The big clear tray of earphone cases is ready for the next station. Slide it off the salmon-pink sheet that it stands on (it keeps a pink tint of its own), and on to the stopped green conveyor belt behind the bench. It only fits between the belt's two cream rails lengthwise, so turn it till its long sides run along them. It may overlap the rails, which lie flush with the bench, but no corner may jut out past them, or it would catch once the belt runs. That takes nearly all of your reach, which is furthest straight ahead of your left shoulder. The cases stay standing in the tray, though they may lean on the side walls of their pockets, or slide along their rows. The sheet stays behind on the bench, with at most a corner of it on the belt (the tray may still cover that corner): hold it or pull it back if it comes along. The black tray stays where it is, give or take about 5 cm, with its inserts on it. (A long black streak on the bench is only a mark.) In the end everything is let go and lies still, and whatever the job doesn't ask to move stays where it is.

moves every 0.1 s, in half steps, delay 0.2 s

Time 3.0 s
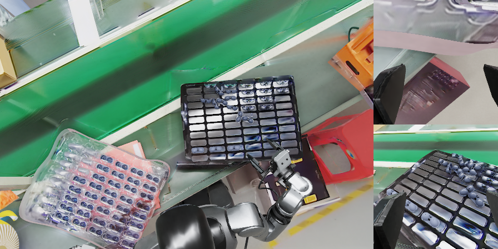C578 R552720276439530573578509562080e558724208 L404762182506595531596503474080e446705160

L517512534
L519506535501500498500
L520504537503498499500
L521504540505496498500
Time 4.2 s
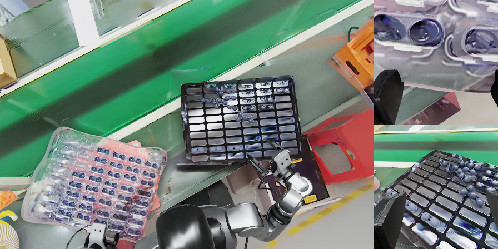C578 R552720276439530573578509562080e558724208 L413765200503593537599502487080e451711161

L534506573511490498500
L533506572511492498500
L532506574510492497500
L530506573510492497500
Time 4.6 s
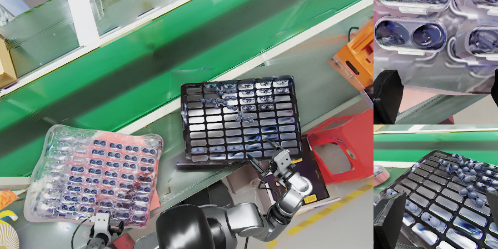C578 R552720276439530573578509562080e558724208 L416765211500591542600503495079e452716163

L531506571509492499500
L526506555507494498500
L524506543
L519506529
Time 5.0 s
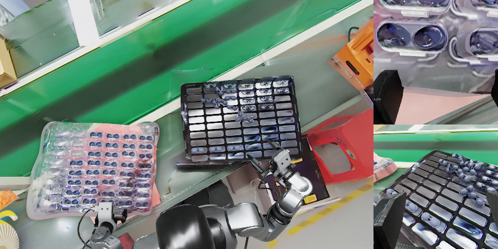C578 R552720276439530573578509562080e558724208 L419765221497589546600502502079e451721168

L518506520
L517506517
L515506516
L515506516
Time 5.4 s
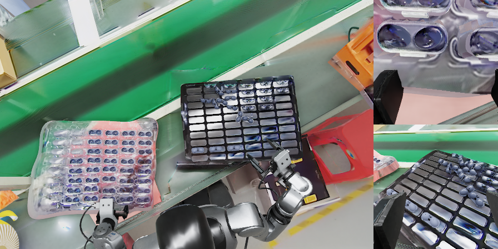C578 R552720276439530573578509562080e558724208 L420765223496588547600502504079e451722169

L515506516
L515506516
L515506516
L515506516
L515506516
L515506516
L515506516
L515506516
L505502491503500499500
L495500468501498498500
L488506453499496497500
L480510445498494499500
L486514463
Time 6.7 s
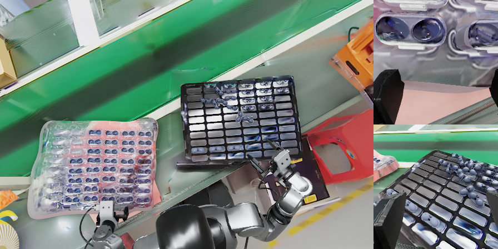C578 R552720276439530573578509562080e558724208 L419765221496588548600502504079e452721168

L488510487
L494506515
L500506528
L504502540
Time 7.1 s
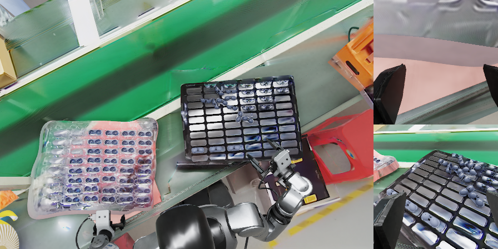C578 R552720276439530573578509562080e558724208 L416767213495589545600502508079e454719165

L506502541
L507500543502500501500
L510500547504498501500
L513498556506498502500
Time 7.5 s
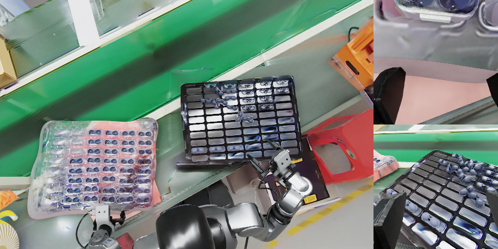C578 R552720276439530573578509562080e558724208 L416768218495589546600501509079e452722168

L515496563507498503500
L513496567507496503500
L514496570509494504500
L513494573509494505500
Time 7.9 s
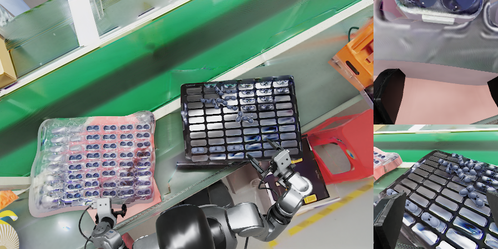C578 R552720276439530573578509562080e558724208 L417769225493588547599500514079e451725173

L513494573509494505500
L510492574507496505500
L510492574507496505500
L510494576505496504500
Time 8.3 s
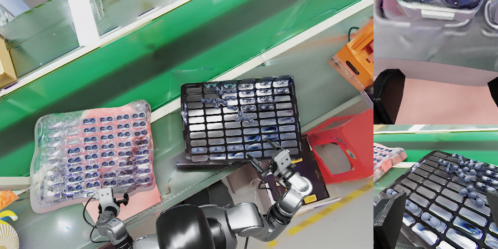C578 R552720276439530573578509562080e558724208 L418769235489587549598500521079e450729181

L509496574505496504500
L506494575503496503500
L506494575503496503500
L505492577505496504500
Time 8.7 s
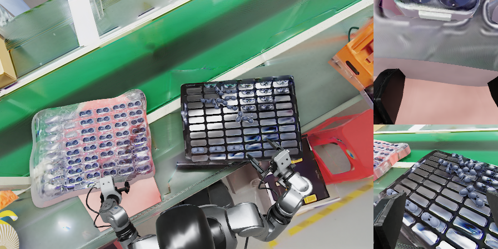C578 R552720276439530573578509562080e558724208 L418769245486586549596500528079e449733191

L503492576504496506500
L503490576504498506500
L503492576503498503500
L501490575503498503500
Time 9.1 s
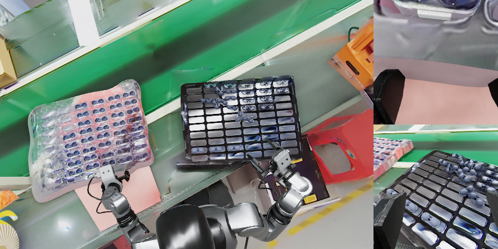C578 R552720276439530573578509562080e558724208 L418770255482586549594500534079e449734201

L502490574503500503500
L505490562505502504500
L507490550505502504500
L512490537505504504500
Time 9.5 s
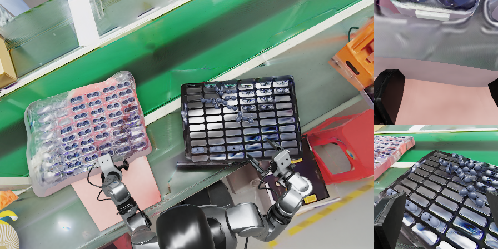C578 R552720276439530573578509562080e558724208 L416770265479586547592501539079e449733211

L513490528503506503500
L514488525504508501500
L516488525504508501500
L516488525504508501500
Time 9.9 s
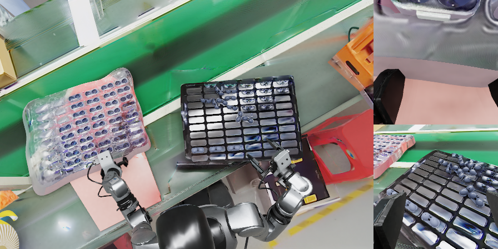C578 R552720276439530573578509562080e558724208 L415770267477585547591502541079e450733214

L514488525503508503500
L514488525504508501500
L514488525504508501500
L516488525506508502500
L515488523505508504500
L515488523505508504500
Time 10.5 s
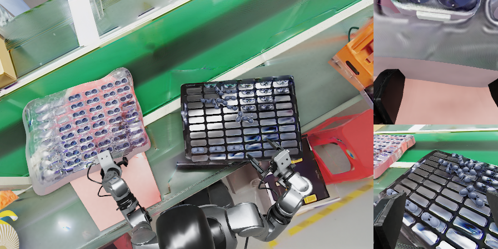C578 R552720276439530573578509562080e558724208 L415770267478586547591502541079e450732214

L515488523504508501500
L517488523504508501500
L517488523504508501500
L511488532506508502500
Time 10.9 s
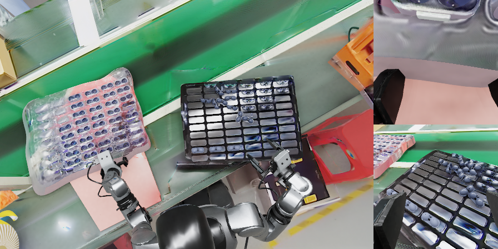C578 R552720276439530573578509562080e558724208 L415770267477585547591502541079e450732214

L510488542506506502500
L507488550507504505500
L506488552509504505500
L506488553509504505500
L507488556509504505500
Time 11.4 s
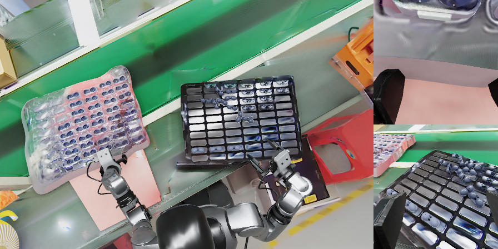C578 R552720276439530573578509562080e558724208 L414770270476585547591502542079e450732217

L505488555509504505500
L506488553509504505500
L505488555511504506500
L507488556512504507500
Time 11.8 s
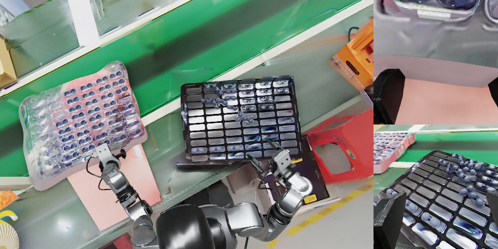C578 R552720276439530573578509562080e558724208 L412770275474583549589502545079e451730221

L507486556512504507500
L500500500500500500500
L500500500500500500500
L507496494
